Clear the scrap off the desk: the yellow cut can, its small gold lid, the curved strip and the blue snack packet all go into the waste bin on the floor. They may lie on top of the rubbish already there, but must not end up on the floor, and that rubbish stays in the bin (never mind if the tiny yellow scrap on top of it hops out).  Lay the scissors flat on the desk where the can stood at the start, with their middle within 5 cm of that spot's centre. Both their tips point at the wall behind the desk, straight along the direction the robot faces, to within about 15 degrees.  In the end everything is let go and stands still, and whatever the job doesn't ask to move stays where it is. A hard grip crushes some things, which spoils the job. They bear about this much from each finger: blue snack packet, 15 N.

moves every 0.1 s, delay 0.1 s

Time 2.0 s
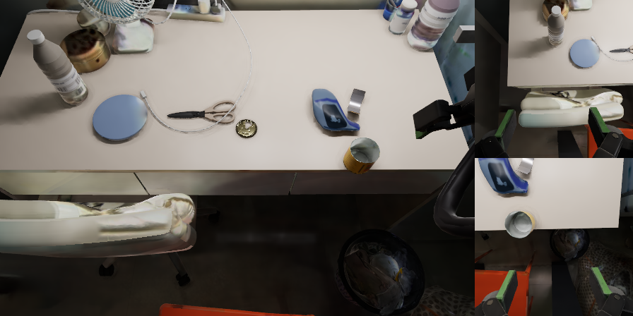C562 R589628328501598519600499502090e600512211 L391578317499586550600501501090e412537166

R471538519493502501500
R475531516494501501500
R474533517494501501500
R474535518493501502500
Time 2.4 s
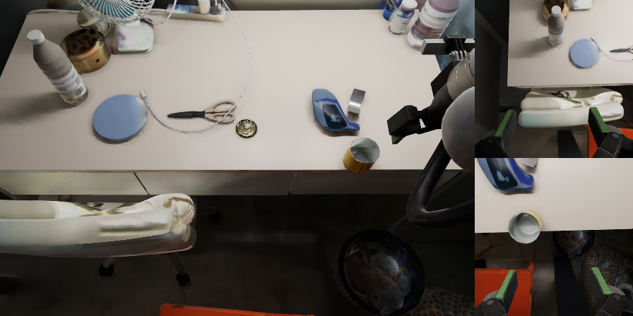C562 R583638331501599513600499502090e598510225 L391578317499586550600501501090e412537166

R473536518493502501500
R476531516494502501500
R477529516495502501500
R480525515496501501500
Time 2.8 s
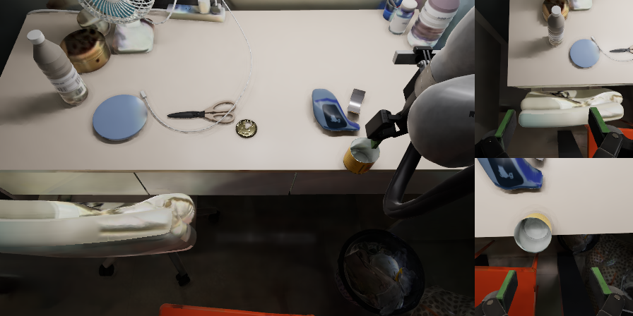C562 R578647333501600506600499501090e597511238 L391578317499586550600501501090e412537166

R483522514497501501500
R485518512
R486515511498501500500
R487512509
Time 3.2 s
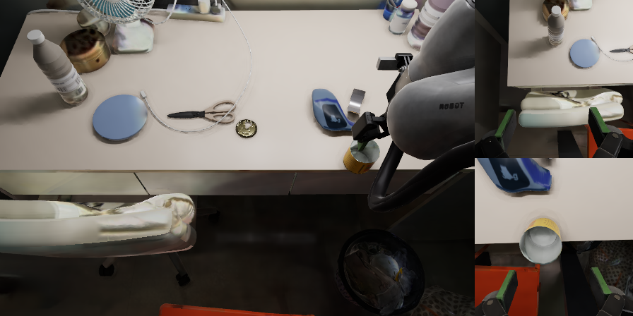C562 R574653335500600502600500501090e596512247 L391578317499586550600501501090e412537166

R488510508
R490510508499501499500
R491509508
R491510508499501499500
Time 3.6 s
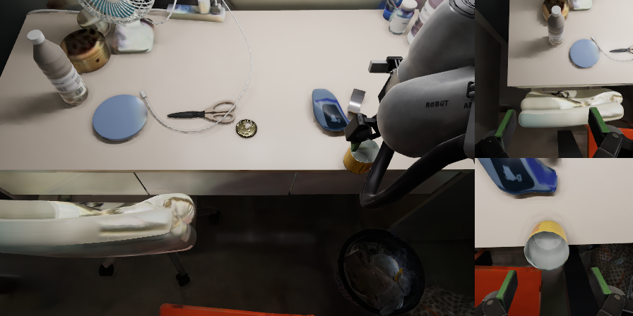C562 R572656336500600500600500501090e595513251 L391578317499586550600501501090e412537166

R492507507
R493505506
R495503506
R496501505
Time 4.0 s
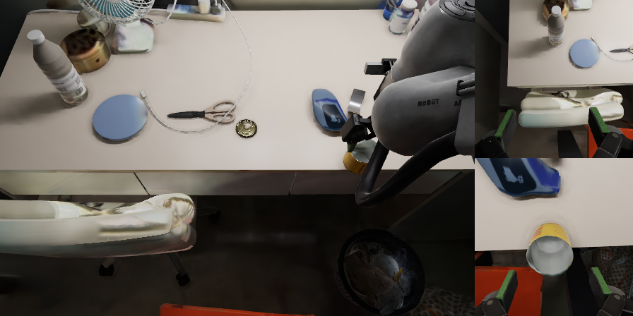C562 R571657337500600499600500500090e595514253 L391578317499586550600501501090e412537166

R496500504
R496500503
R497501502
R499501501
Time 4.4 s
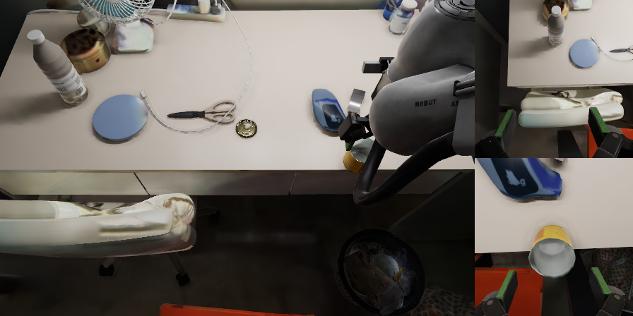C562 R570657338500600500600500500090e595514254 L391578317499586550600501501090e412537166

hold
hold
hold
hold
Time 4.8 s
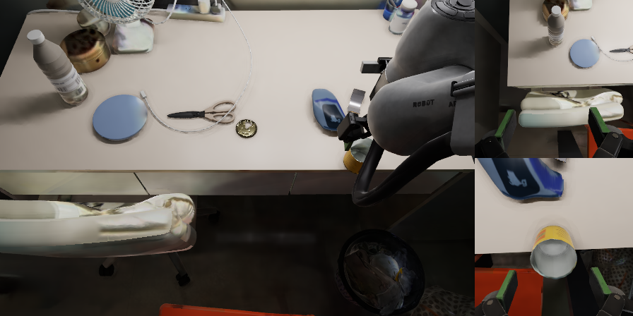C562 R570658338500600500600500500090e594515255 L391578317499586550600501501090e412537166

hold
R501502502
R501505504
R501507505
R501508505
R502510504
R502510503
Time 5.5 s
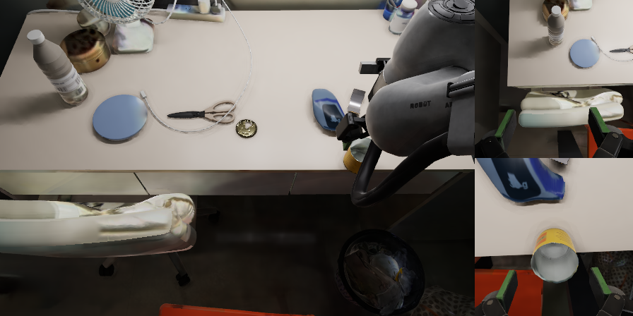C562 R570659339500600500600500500090e594515256 L391578317499586550600501501090e412537166

R503511502
R503511502
R503510502
R503510502
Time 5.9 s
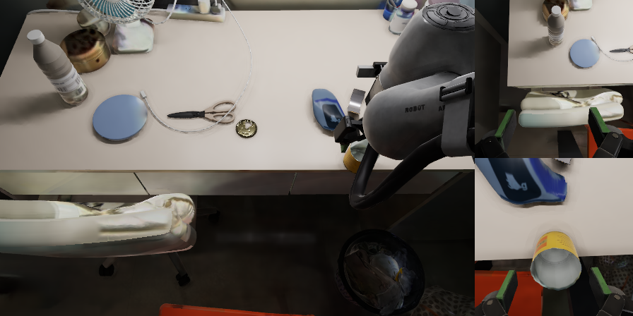C562 R570662339500600500600500500090e594516259 L391578317499586550600501501090e412537166

R503510502
R503508501
R504505501
R503502501
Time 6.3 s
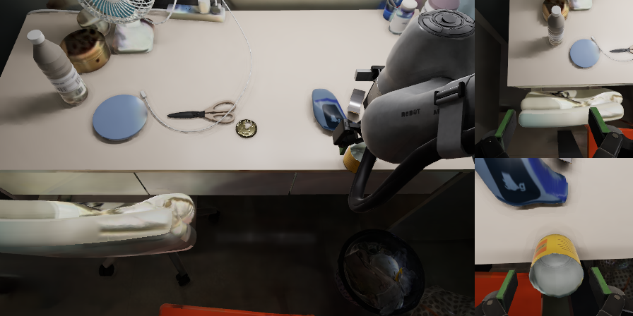C562 R570665339500600500600500500090e594517261 L391578317499586550600501501090e412537166

R503500501
R503499501
R503499501
R503500501
R502500500
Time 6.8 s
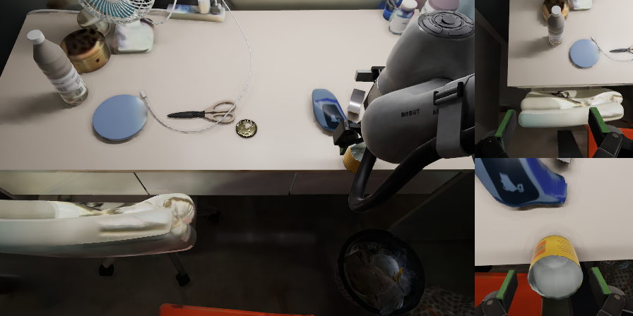C562 R570665339500600500600500500090e594517261 L391578317499586550600501501090e412537166

hold
hold
hold
hold
R500500500500499501460
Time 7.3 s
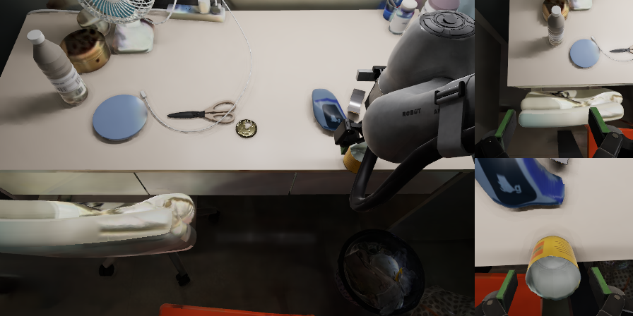C562 R571665339500600500600500500090e594517261 L391578317499586550600501501090e412537166

R500500500500499501460
R500500500500499501461
R500500499500499501479
R500501498499499500491
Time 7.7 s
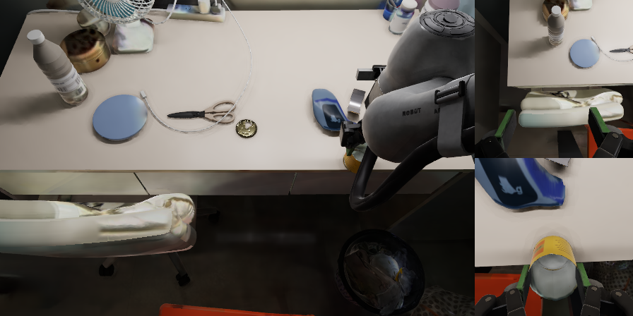C562 R570665340500600500600500500058e594517261 L391578317499586550600501501090e412537166

R500501498499499500493
R500501498499499500493
R500501498499499500493
R500501498
R500501498
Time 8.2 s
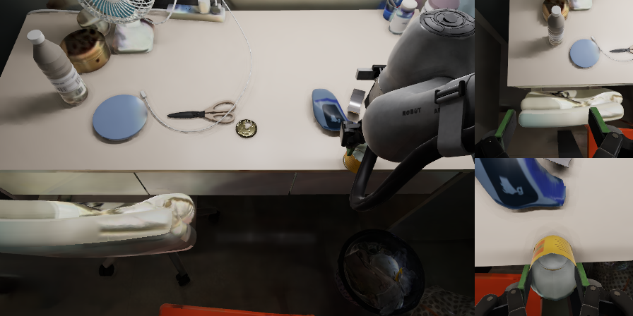C562 R570665340500600500600500501058e594517261 L391578317499586550600501501090e412537166

R500501498
R500501498
R500479498
R500456498
R500457498
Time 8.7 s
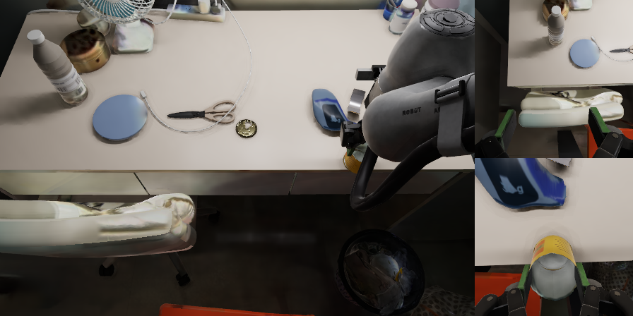C562 R571664339501600499600499501058e594517260 L391578317499586550600501501090e412537166

R499460500
R499472498
R498483497
R498490496
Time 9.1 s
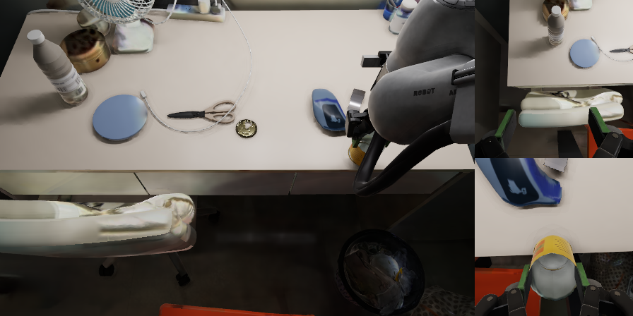C562 R571656340501600499600499501058e595515255 L391578317499586550600501501090e412537166

R498491495
R498491496
R499492497
R501494498
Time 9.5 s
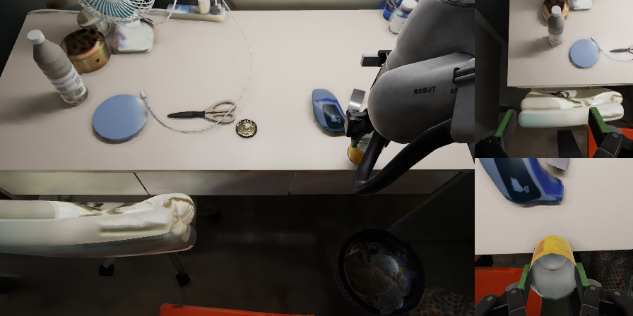C562 R570655340500600499600500501058e595514254 L391578317499586550600501501090e412537166

R502496498
R502499499
hold
R501502501
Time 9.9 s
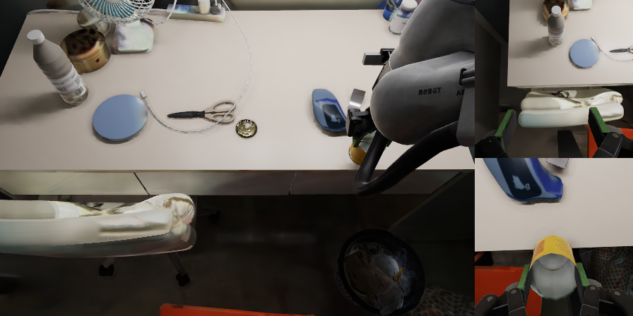C562 R570653339500600500600500501058e595514252 L391578317499586550600501501090e412537166

R501502502
R501502502
R500502502
R499502502
R499502502
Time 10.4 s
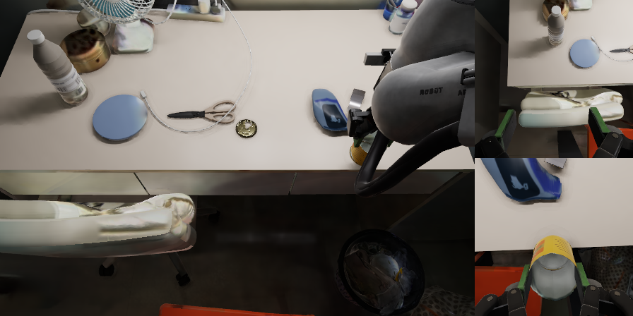C562 R571653339500600499600500500058e595514252 L391578317499586550600501501090e412537166

R499502502
R499502502
R499502502
R499502502
R500502502
R500502502
R500501502
R499501503
R499500503
R499500503
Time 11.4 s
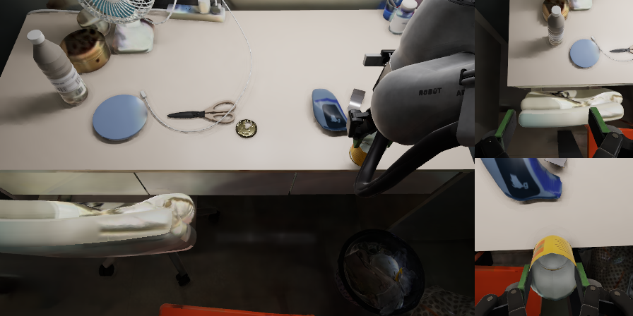C562 R571654339500600499600500501058e595514252 L391578317499586550600501501090e412537166

hold
hold
hold
hold
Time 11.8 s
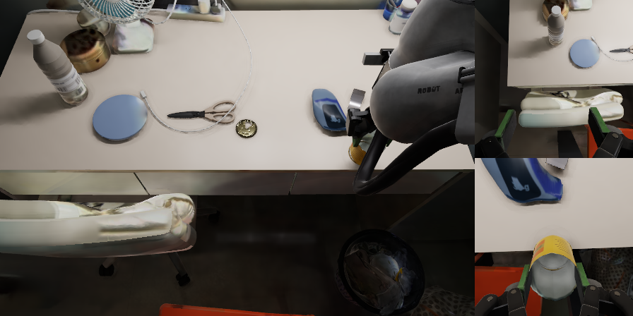C562 R570654339500600499600500501058e595514253 L391578317499586550600501501090e412537166

hold
R507501499501494501490
R513501499501488502490
R522502498500481502490
R528504496500478502490
R531504495500476503490
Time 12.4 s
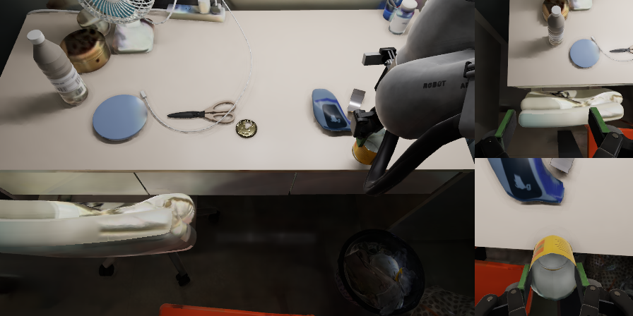C562 R575654340499600499598501517058e596514253 L391578317499586550600501501090e412537166

R531505494500475503490
R530504493500474503490
R530504493501474502490
R529503493500474502490
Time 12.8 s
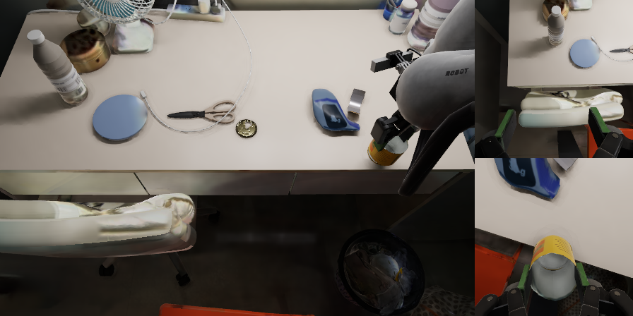C562 R584655340496600497590504544058e598514253 L391578317499586550600501501090e412537166

R529503493500475502490
R529503493500475503490
R529504492499474503490
R529504491498474502490
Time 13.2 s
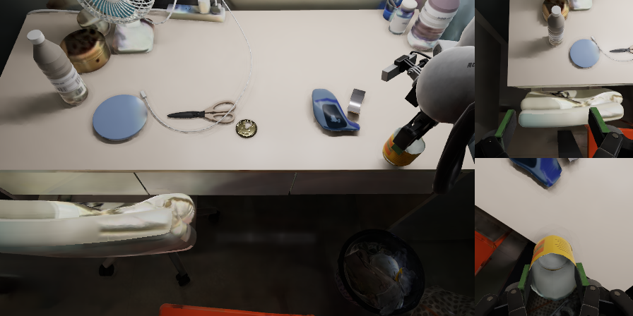C562 R592656340495600497574506567058e600514253 L391578317499586550600501501090e412537166

R528504491497474502490
R528504491497474502490
R528503492496474502490
R528503490496474502490
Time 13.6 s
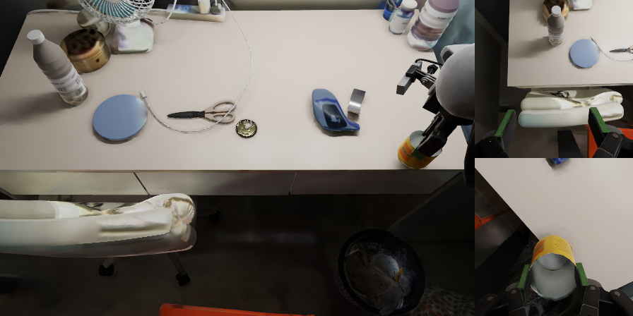C562 R601658339494600494553508584058e602514254 L391578317499586550600501501090e412537166

R528503487496474501490
R526504476497479501490
R525504464497483500490
R524504454497486499490
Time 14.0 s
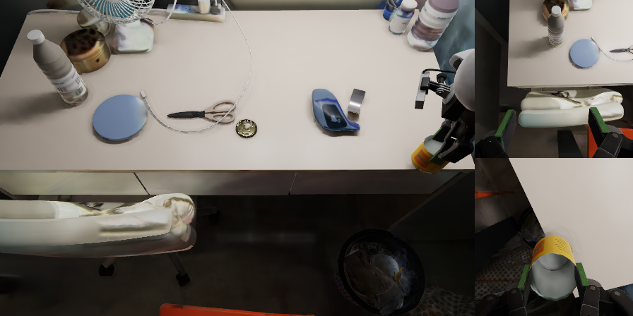C562 R608659336494599491532511594058e603514254 L391578317499586550600501501090e412537166

R519501457498490499490
R518497454499490498490
R519495453500490498490
R520495448501489498490
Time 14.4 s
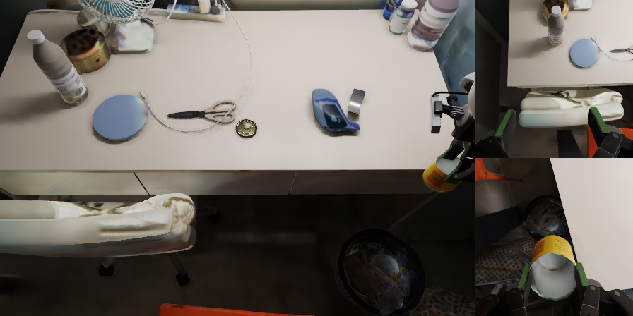C562 R614662325494599487522514596058e604514252 L391578317499586550600501501090e412537166

R517494455501491498490
R516501455502490498490
R516507456502489498490
R517514453501487498490
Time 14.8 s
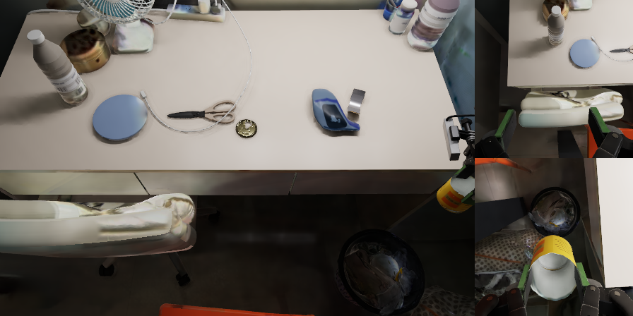C562 R618664314495599486513514598058e605512247 L391578317499586550600501501090e412537166

R513511461501490499490
R510519468501494499490
R508527476501497499490
R507537478
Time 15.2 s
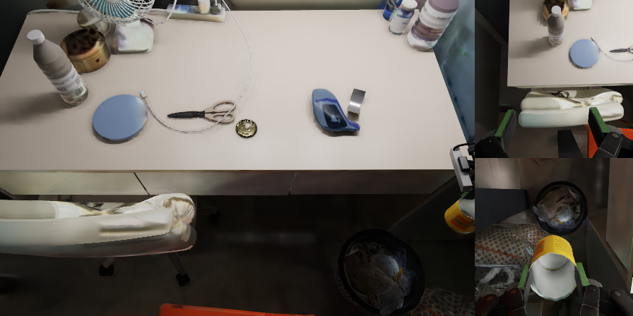C562 R622669306496599487506514599058e606513248 L391578317499586550600501501090e412537166

R506535482
R505541486
R504545491
R503549494
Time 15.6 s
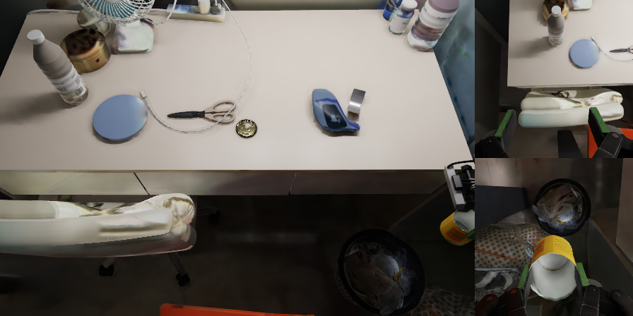C562 R623680302497599487505513599058e609516257 L391578317499586550600501501090e412537166

R503541496
R502543497
R501545499
R500548500
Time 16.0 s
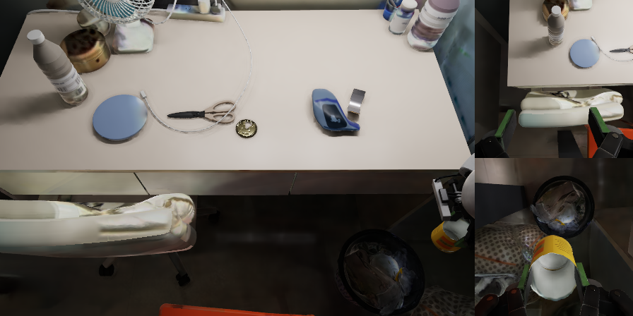C562 R623692302497599487505514599058e613524271 L391578317499586550600501501090e412537166

R500540499
R500543498
R500544499
R500548499
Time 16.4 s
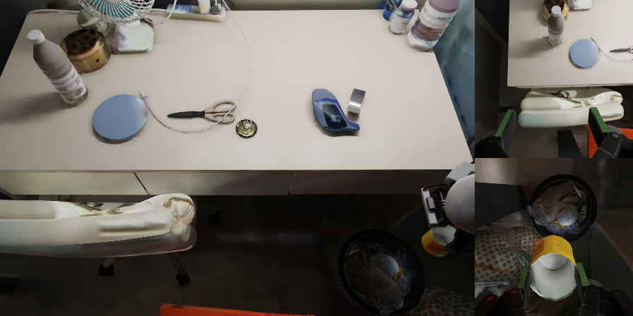C562 R624704302497599486505514599058e616534284 L391578317499586550600501501090e412537166

R500540499
R499542498
R499544499
R499547499
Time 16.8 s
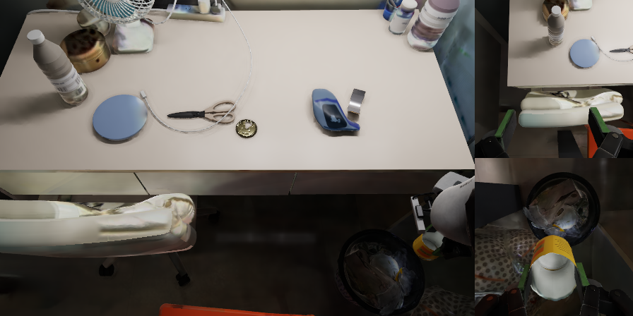C562 R624716302498599486504514599058e619546293 L391578317499586550600501501090e412537166

R499538499
R499541499
R499542499
R499546499
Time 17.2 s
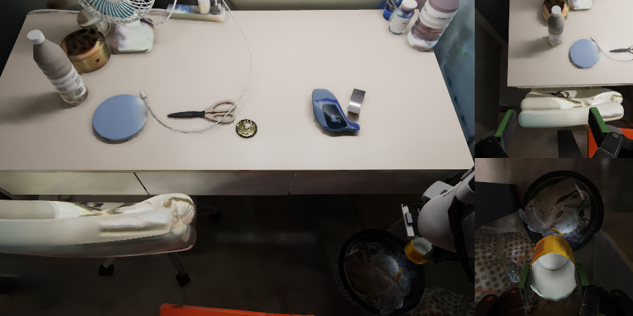C562 R623729301498599485504515599058e621559300 L391578317499586550600501501090e412537166

R499537499
R499540500
R498542501
R497545502
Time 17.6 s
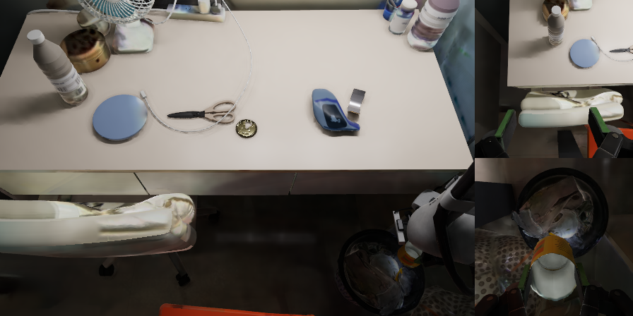C562 R623741301498599485504515599058e622571304 L391578317499586550600501501090e412537166

R498537502
R496539503504498499490
R495541506506495499490
R493544507508492499490
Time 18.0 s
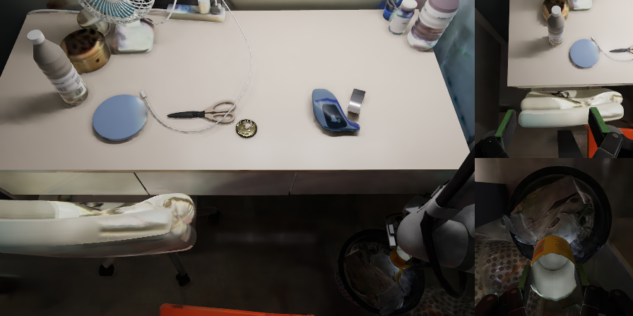C562 R623753303498599488502512599058e622584306 L391578317499586550600501501090e412537166

R494536505506493499490
R494538509506492499490
R494538514507491498490
R494540519508490498490
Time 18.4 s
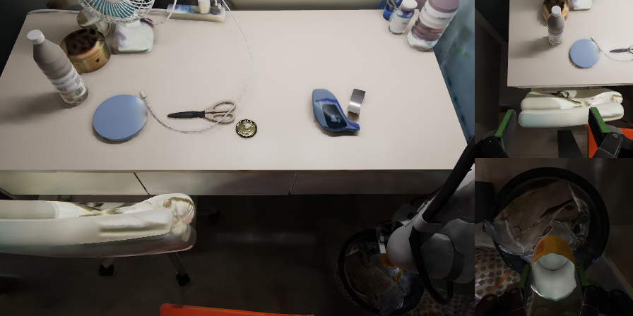C562 R620764305498600494496506600058e621597307 L391578317499586550600501501090e412537166

R496532516506492498490
R497533519505494498490
R499531523505495498490
R500530527505496498490
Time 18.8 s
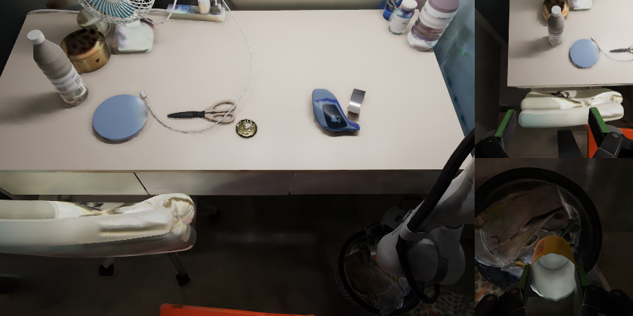C562 R618775310499600499492500600058e618608306 L391578317499586550600501501090e412537166

R500527525505497498490
R499525517503497498490
R499523509
R499520503
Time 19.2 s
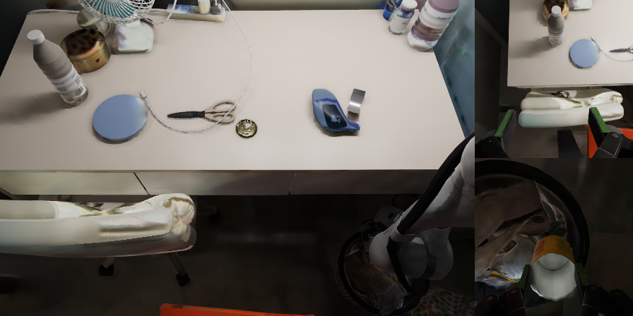C562 R618782317500600504490496599058e617616304 L391578317499586550600501501090e412537166

R500517501
R500514500
R501511500
R500510500
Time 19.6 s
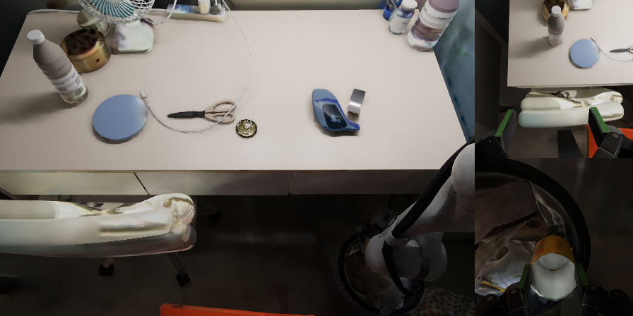C562 R618787318500600505490495599058e616621302 L391578317499586550600501501090e412537166

R500508499
R500507499
R500506498
R500504498498499499524
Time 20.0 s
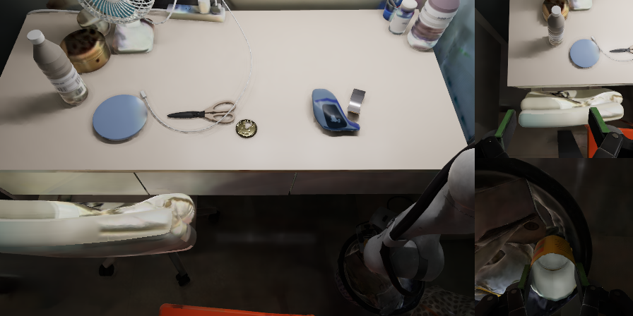C562 R618790318500600505490495599058e616623301 L391578317499586550600501501090e412537166

R500502498498499499524
R500500498498499499524
R500499498498499499513
R500498498
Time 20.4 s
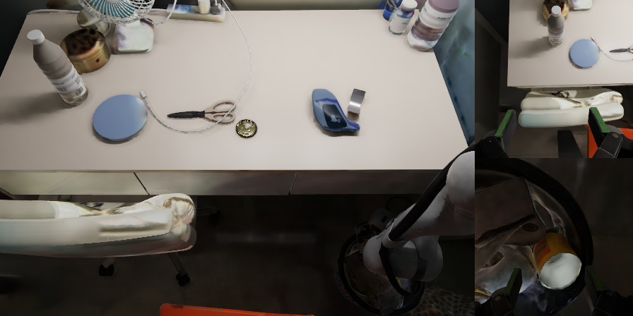C562 R618791318500600505489495599081e615625301 L391578317499586550600501501090e412537166

R500498498
R501497499
R502497499
R502497500
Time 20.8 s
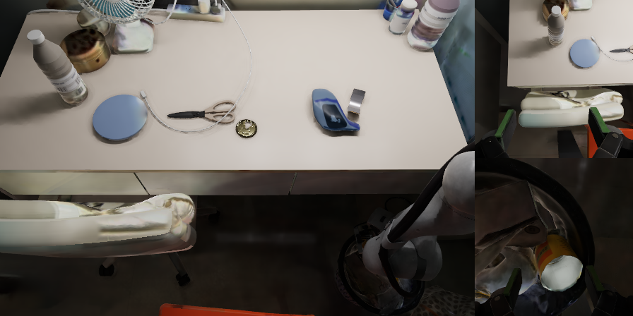C562 R617791317501600504489496599081e614625301 L391578317499586550600501501090e412537166

R502497500
R501497500
R501497500
R500497500
